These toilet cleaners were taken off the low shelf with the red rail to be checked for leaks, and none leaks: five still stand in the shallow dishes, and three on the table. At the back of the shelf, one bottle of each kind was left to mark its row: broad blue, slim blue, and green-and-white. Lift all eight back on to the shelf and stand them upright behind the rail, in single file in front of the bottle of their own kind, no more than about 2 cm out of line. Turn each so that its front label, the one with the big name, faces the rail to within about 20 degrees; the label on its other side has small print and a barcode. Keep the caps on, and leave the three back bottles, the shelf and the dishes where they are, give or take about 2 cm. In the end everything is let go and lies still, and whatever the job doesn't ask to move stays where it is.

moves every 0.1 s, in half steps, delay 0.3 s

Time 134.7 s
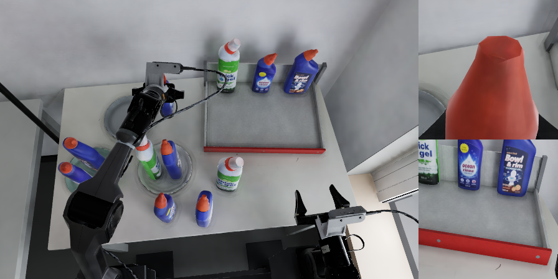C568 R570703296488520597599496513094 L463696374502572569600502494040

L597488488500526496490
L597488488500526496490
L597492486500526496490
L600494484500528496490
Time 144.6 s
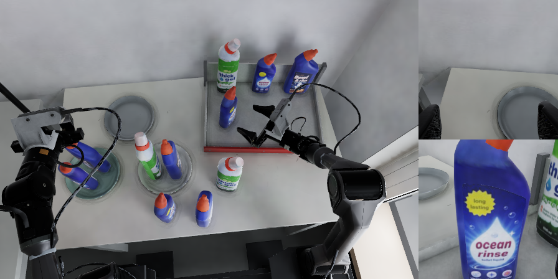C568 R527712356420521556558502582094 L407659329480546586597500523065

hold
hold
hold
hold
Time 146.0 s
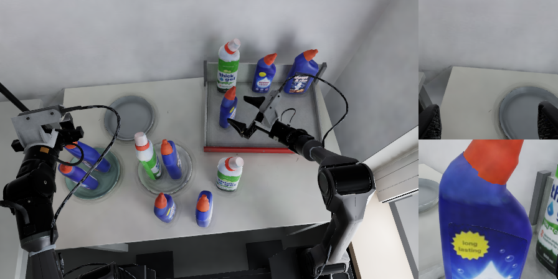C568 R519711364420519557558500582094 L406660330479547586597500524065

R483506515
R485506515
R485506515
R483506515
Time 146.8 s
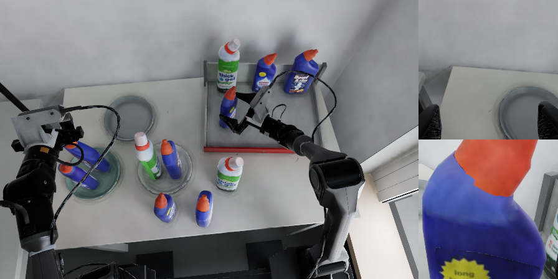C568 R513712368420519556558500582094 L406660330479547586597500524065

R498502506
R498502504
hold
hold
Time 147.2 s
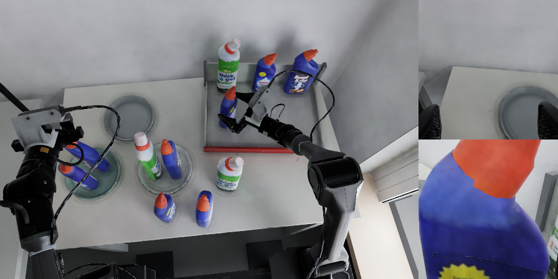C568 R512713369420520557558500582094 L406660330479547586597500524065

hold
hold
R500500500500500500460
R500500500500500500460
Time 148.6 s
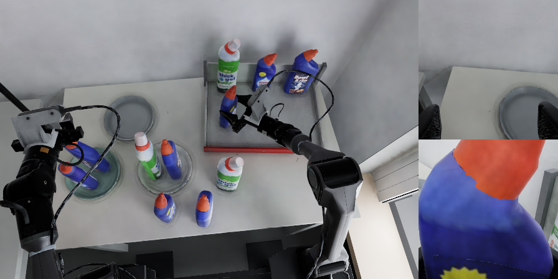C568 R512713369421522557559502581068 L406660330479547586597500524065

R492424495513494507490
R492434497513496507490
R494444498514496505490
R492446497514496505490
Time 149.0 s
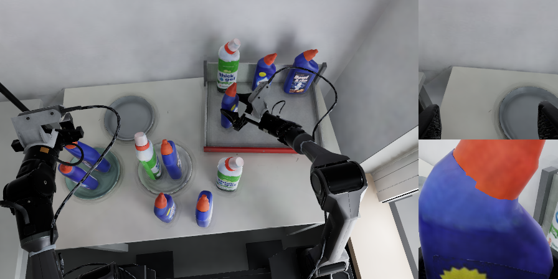C568 R513710369422526557559504580068 L406660330479547586597500524065

R494446498514496505490
R494446498513496507490
R494452498511496507490
R494468498508496505490
R496484498
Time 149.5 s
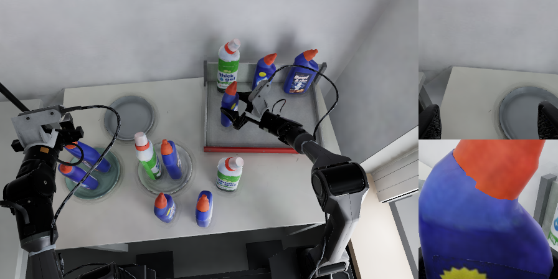C568 R513708369422526557559504580068 L406660330479547586597500524065

R498496500
hold
hold
R512502505500510500490
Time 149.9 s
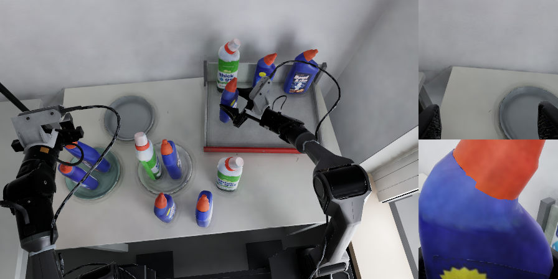C568 R512702369420521556558501582068 L406660330479547586597500524065

R521504510500520500490
R539506519500534500490
R552510524498544500490
R562512527496548500490
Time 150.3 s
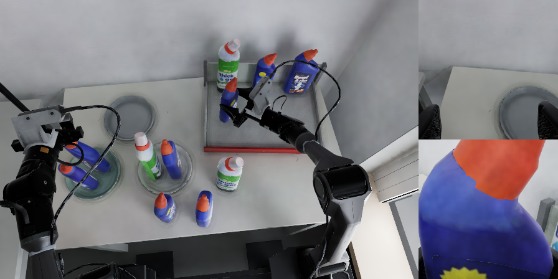C568 R512702369421520557559501581068 L406660330479547586597500524065

R566512527498550500490
R568510530498548500490
R570510528500548498490
R570508528500546498490
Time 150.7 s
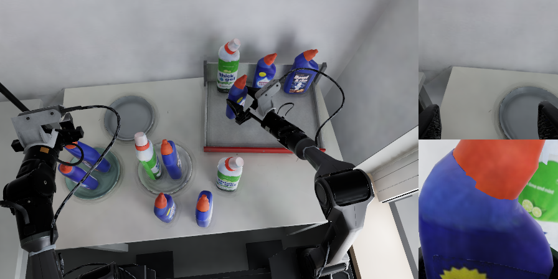C568 R520702372436520574576502565068 L406660330479547586597500524065

R568506526502544496490
R556506523502540496490
R545506518502538496490
R537510515502536494490
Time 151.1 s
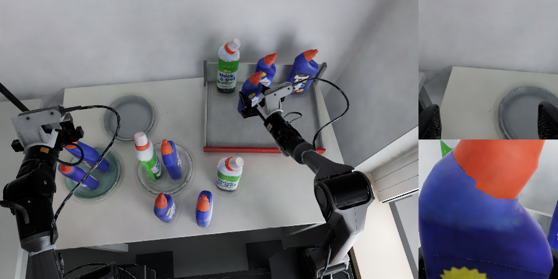C568 R532704378459521589591503541068 L406660330479547586597500524065

R533516517503536492490
R534522521503536492490
R532518523505532490490
R526512522507526491490
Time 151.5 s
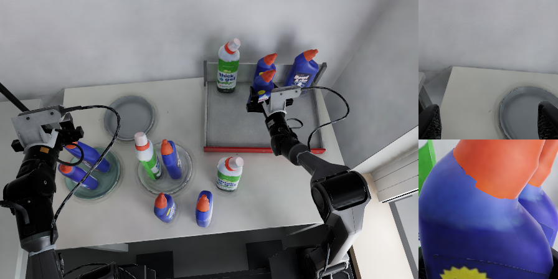C568 R540704380479522595598505520068 L406660330479547586597500524065

R513502515507512489490
R497494510507502489490
R488488505507494489490
R484488505507492487490
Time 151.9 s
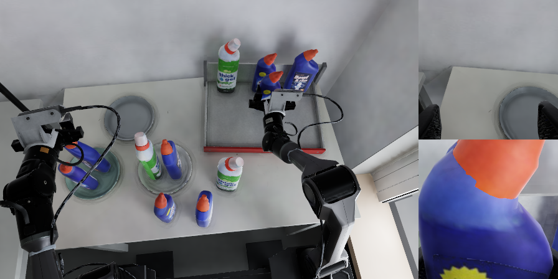C568 R548710383503524597600506496068 L406660330479547586597500524065

R482488505507490487490
R482490505507490487490
R484498505505490488490
R486508505505492490490
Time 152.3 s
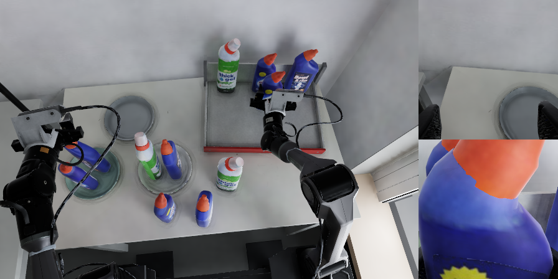C568 R549710384506524597600506493068 L406660330479547586597500524065

R490514503502494494490
R494518502
R496516500
R496514498
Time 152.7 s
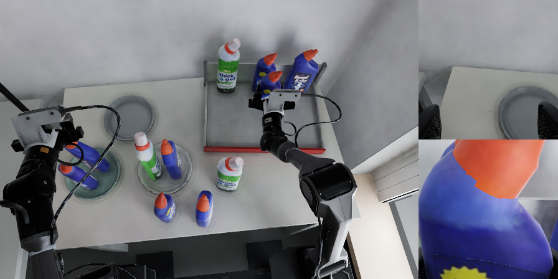C568 R547710384504522597600502496068 L406660330479547586597500524065

R498516498
R498518496
R498516496
R498512496
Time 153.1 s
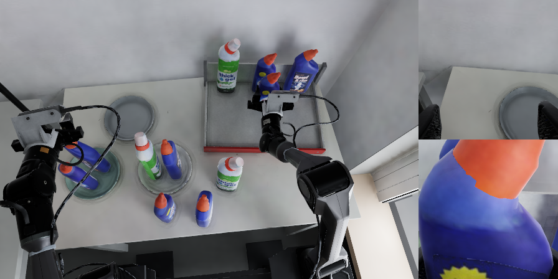C568 R547713385503521598600501496068 L406660330479547586597500524065

R498514496
R498514496
R498514496
R498514494
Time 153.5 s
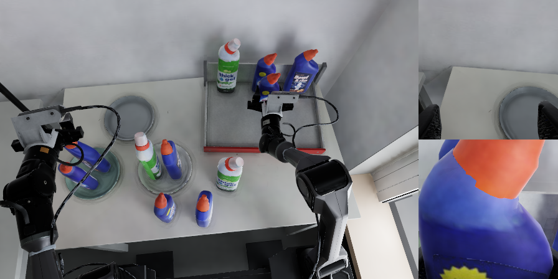C568 R547713385503520598600501496068 L406660330479547586597500524065

R498512496
R500512496
R500512496
R500512496
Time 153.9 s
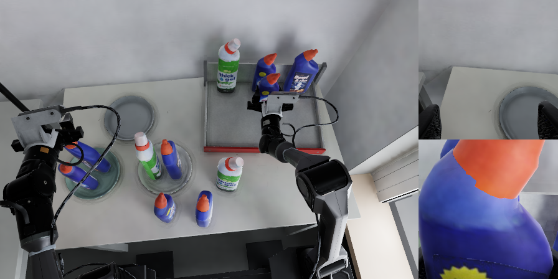C568 R547713385503519598600501497068 L406660330479547586597500524065

R500510498
R500510498
R500510498
R500510498
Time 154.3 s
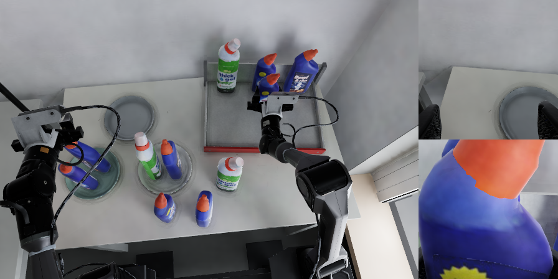C568 R547713384503519598600500497068 L406660330479547586597500524065

R500510498
R500510498
R498508498
R500508498
R500508498
R500508498
R498508498
R498508498
R500506498
R500506498
R500506500
R500506500
R500506500496500500526
R500506500496500500526
R500504500498500500520
R504486504
R504482504508504501500
R504484504506502500500
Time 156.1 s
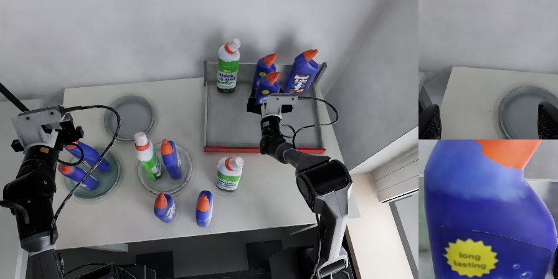C568 R546716384501524597600501498092 L406660330479547586597500524065

R504486504506502500500
R501486488
R498484472
R499480444498498498500
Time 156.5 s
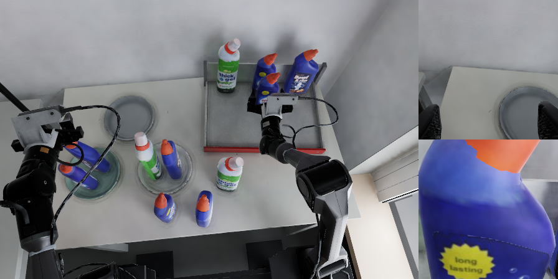C568 R547715384502523597600501498093 L406660330479547586597500524065

R498476424494496498500
R498480430494496498500
R496484427482490495500
R494488423473486490500
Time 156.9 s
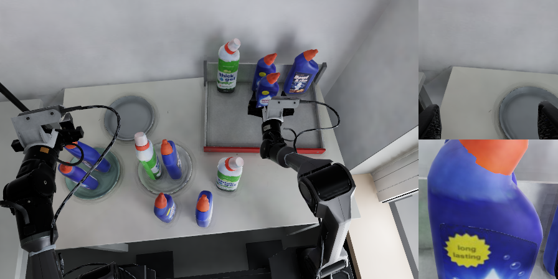C568 R547713378502522597600501498093 L406660330479547586597500524065

R493496437473486492500
R487502433471480492500
R484506424467474491500
R485512441471478492500
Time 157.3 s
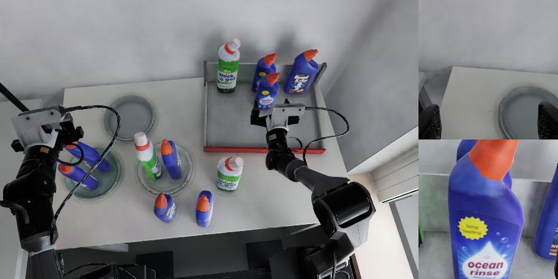C568 R547707367498528596600499502093 L406660330479547586597500524065

R485512437473476492500
R488512427471474492500
R491516435474476494500
R490516431475474492500
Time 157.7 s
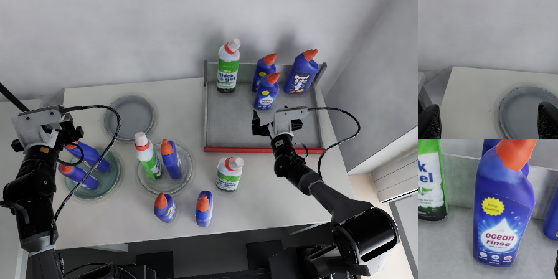C568 R544703357488539591599497514093 L406660330479547586597500524065

R490516423475472492500
R490516429477472492500
R490516425477470492500
R489516419477468492500
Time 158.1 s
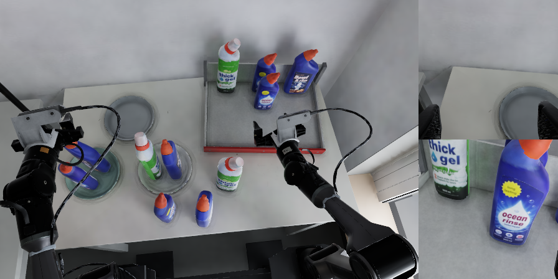C568 R543700347478547586596497526093 L406660330479547586597500524065

R488520421479468490500
R481520416479466490500
R475522414478464494500
R474524420478466494500
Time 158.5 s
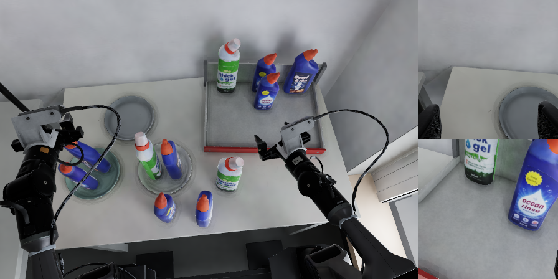C568 R542696337469551580592495539093 L406660330479547586597500524065

R471526417480464494500
R463526413480464498500
R462528419480466500500
R458528422478466504500
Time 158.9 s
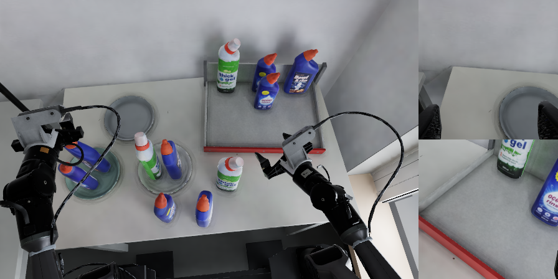C568 R540692323457554572582491556093 L406660330479547586597500524065

R456530428477468506500
R457530434477470506500
R461530443477474506500
R467532457477478506500
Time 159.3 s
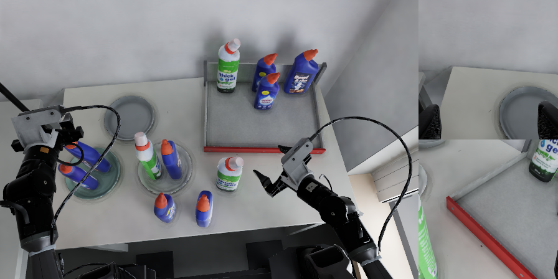C568 R536690312447555564572490568093 L406660330479547586597500524065

R467532461477480506500
R469532463477482506500
R469530465475484506500
R471530466475484506500
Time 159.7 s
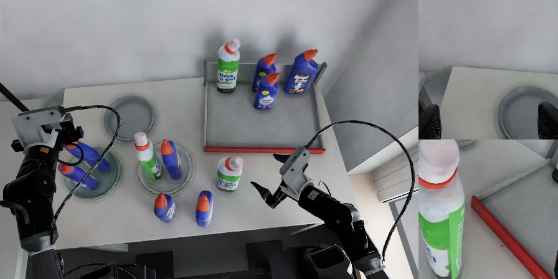C568 R533689305440554559565490575093 L406660330479547586597500524065

R469530465475484506500
R471530466475484506500
R469530465475484508500
R472532472475486506500
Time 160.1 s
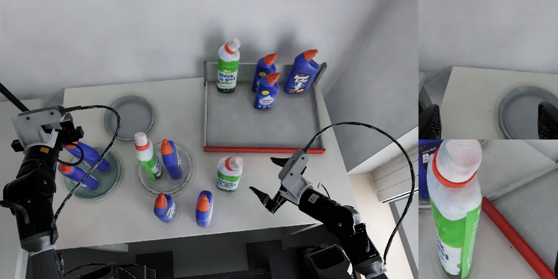C568 R532689302437554556562490578093 L406660330479547586597500524065

R474532476475486506500
R478532480475488506500
R477532482475490506500
R479532484476492504500
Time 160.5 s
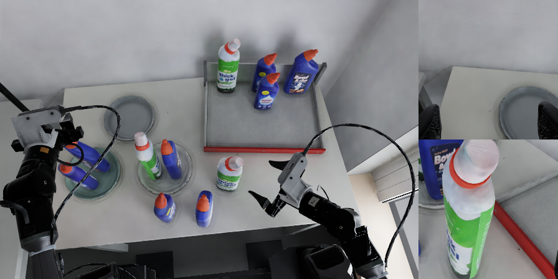C568 R531689300435553554560491580093 L406660330479547586597500524065

R479530484476492504500
R483524487480494504500
R487520489484494503500
R493512493490496503500
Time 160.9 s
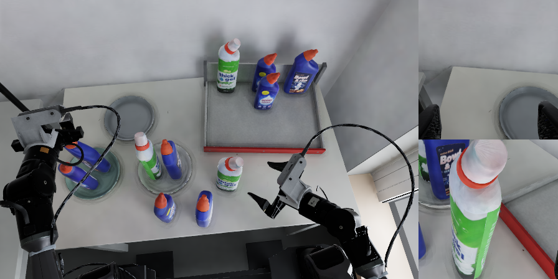C568 R530689299434554552558493581093 L406660330479547586597500524065

R496506496
hold
hold
hold
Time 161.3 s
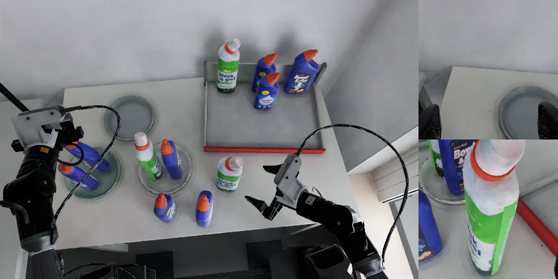C568 R528691297431556546556500583093 L406660330479547586597500524065

R489504515500500498487
R474506528500500498487
R454512542500500498493
R446508552
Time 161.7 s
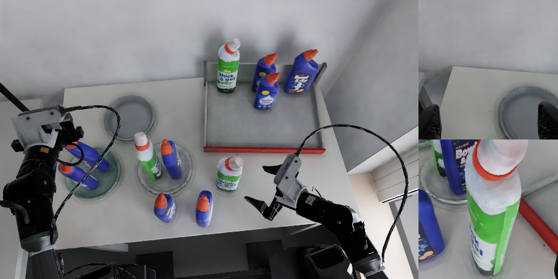C568 R528692297431557545555501583090 L406660330479547586597500524065

R456502543
R461502537506504500500
R464500529506502498500
R466500525506500498500
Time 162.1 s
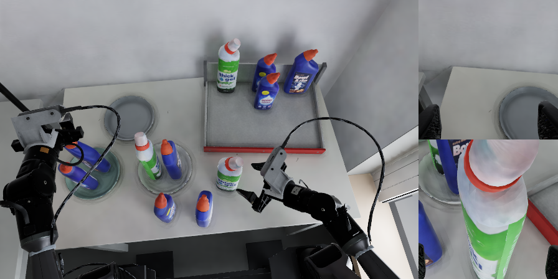C568 R521697303432560542555503584081 L406660330479547586597500524065

R470498522506500498500
R476492518508500499500
R481490514508500499500
R483488513508500501500
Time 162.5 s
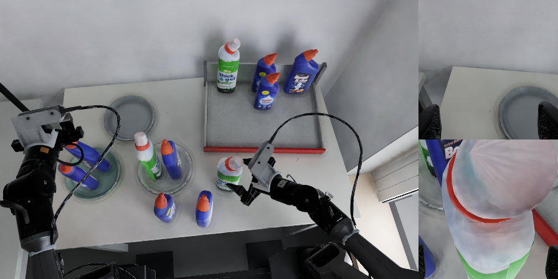C568 R516700307433562542556504583081 L406660330479547586597500524065

R483488513508500501500
R485486513508498501500
R485486513510498501500
R487484509510498501500
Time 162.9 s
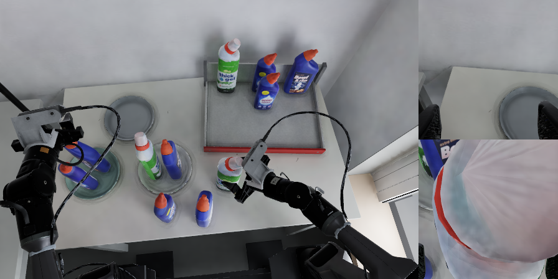C568 R513703309435563542556504583081 L406660330479547586597500524065

R490480505510498501500
R494478504510498501500
R496476502510496501500
R498476502508496501500
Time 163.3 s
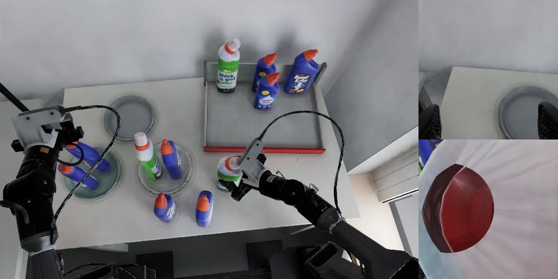C568 R511705310435563542557504582081 L406660330479547586597500524065

R496476500508496501500
R498480498508496501500
R500486498
R500490498
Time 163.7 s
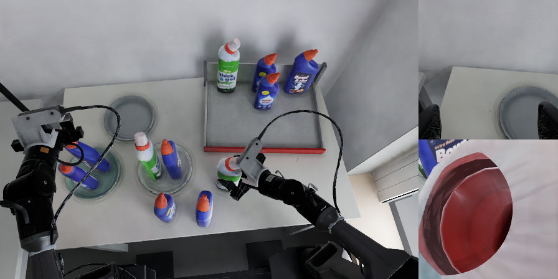C568 R511704311435563543557503582081 L406660330479547586597500524065

R498494498
R498496498
hold
hold
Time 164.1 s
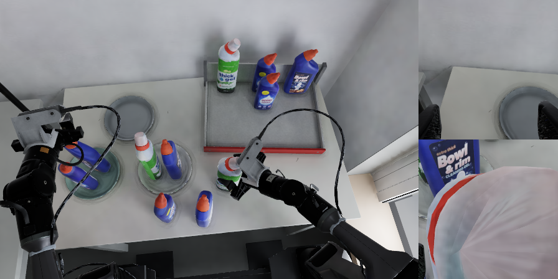C568 R511702311434562544556501583081 L406660330479547586597500524065

hold
hold
R500500500500502500460
R500500500500502500460
R502500502500502500464
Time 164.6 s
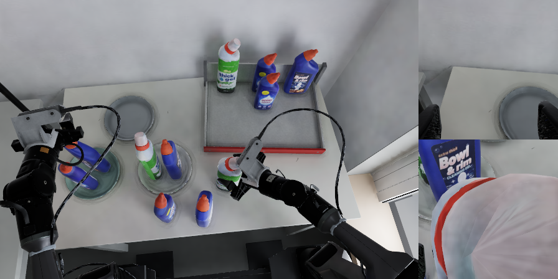C568 R510702311434561544555500583081 L406660330479547586597500524065

R502500502500502500480
R502500504500502500483
R502500504500502500484
R502500504500502500484
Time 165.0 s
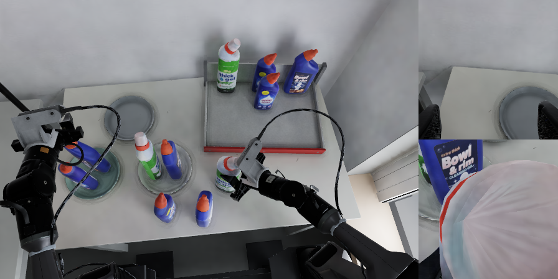C568 R510702310434562543555501583047 L406660330479547586597500524065

R502488502
R502474502
R500450502502500502490
R498424502506498504490
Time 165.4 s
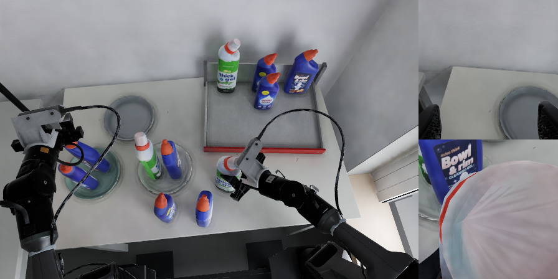C568 R510702310434562543555501583047 L406660330479547586597500524065

R498416506507500507490
R499412512511504509490
R501428518513506509490
R500444520513506509490
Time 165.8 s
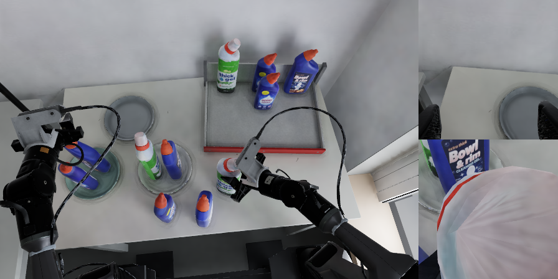C568 R510700308435566539553503585047 L406660330479547586597500524065

R498452520513506511490
R498452520513506511490
R498452522513508511490
R498452522513508511490
